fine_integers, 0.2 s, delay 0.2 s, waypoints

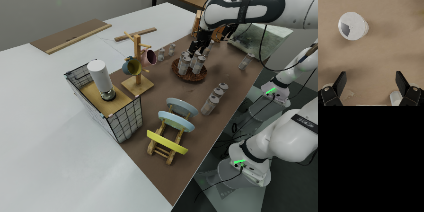R 546 -212 169, 3 2 -100, -20 -98 -2, 88. L 566 209 186, 2 -3 -100, -21 -98 2, 87. Camera 298 928 619, 32 -49 -81, -74 -66 11
54574,-21201,16898,-31036,3170,-371,8751,56597,20879,18553,31009,-3231,425,8687

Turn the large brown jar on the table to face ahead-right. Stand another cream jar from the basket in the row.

63258,-18577,15442,-30349,-7894,4,8760,62123,20443,16282,30309,-8309,42,8711
